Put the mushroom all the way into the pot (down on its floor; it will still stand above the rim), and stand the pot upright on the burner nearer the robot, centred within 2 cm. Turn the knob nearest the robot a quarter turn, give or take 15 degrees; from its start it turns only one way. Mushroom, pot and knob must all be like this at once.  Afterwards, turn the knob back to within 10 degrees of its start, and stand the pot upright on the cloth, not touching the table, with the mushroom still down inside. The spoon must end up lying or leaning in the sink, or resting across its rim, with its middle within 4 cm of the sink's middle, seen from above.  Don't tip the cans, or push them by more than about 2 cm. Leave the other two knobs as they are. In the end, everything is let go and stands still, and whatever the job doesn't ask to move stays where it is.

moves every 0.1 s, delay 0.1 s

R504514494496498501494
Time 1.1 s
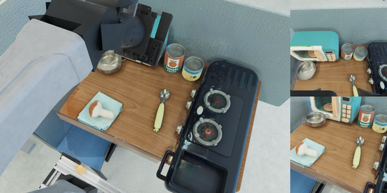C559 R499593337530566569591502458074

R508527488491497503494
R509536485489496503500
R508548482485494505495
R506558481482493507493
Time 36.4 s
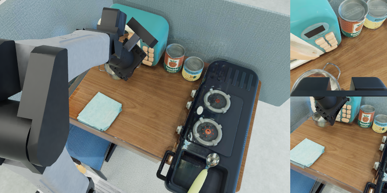C559 R492637351539582542560511421006

R530472474507520499495
R528476474507518498495
R528478474507519498495
R529480472506519498495
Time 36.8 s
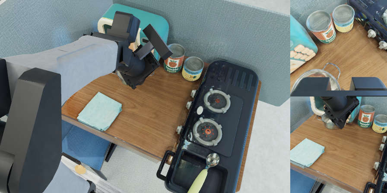C559 R501634341547581534544512411006

R528480474506518498495
R528481473506518498495
R529481472506519498495
R527482473506518497495
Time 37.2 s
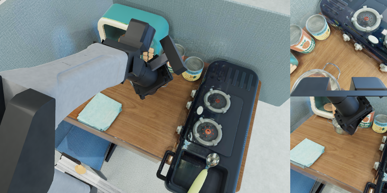C559 R510633331553581524526511404006

R528482473506518497495
R528483471506518497495
R527483473506518497495
R527483472505518497495
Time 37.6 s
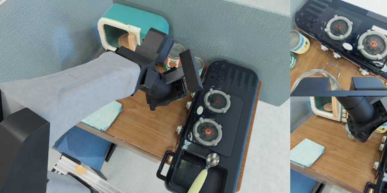C559 R519632320557581513507511401006

R528483471505518497495
R527483473505517496495
R528482473506517496495
R528482472506518496495
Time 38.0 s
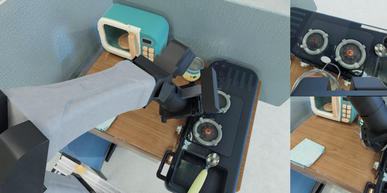C559 R528632310559581502489511401006

R528481474505517495495
R529481474505517495495
R529481477505517495495
R529481479505516495495
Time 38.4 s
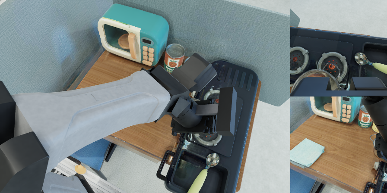C559 R535632299558581491470511405006

R524481490505512494495
R519489497504507495495
R515496501504505495495
R514499501504504495495
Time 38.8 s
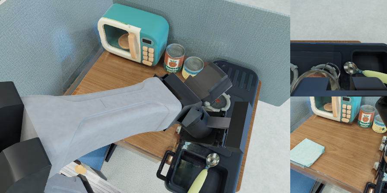C559 R539632295558580487462512408006

R510500499503504496495
R505503497502503498495
R504505497501503499495
R504504498502503499495
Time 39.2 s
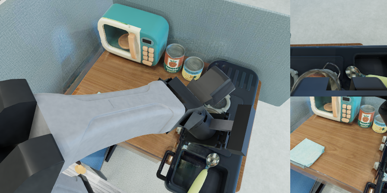C559 R541634295559579486461514409006

R505504498502503498495
R505503498502503498495
R503502498501502499495
R502501498
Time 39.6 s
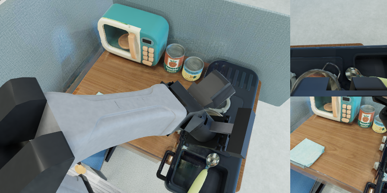C559 R542636295560579486460515410006

R501500498
R501500498
R501500498
R501500498
R501500498
R501500498
hold
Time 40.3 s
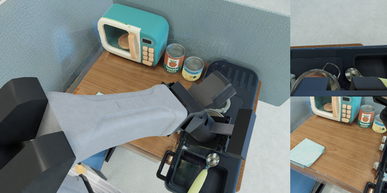C559 R543636294560579486459515410006

hold
hold
hold
R500500500500500499521
R500500500500500499521
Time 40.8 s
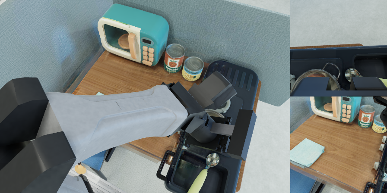C559 R543636294560579486459516410008

R499500500500500500518
R501497501
R501497502
R501497502
